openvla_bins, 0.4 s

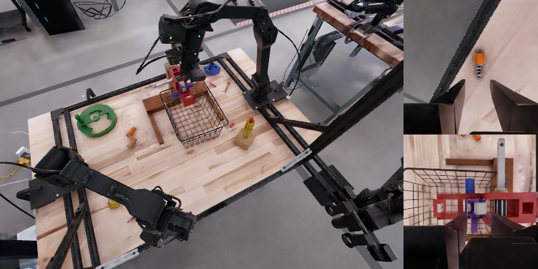R -65 -216 710, -28 50 82, -42 -83 37, 25. L -116 292 657, 1 50 87, -84 -46 28, 29. Camera 774, 1 -50 -87

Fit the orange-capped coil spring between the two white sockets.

128 128 128 128 128 128 78 127 131 134 129 126 129 95
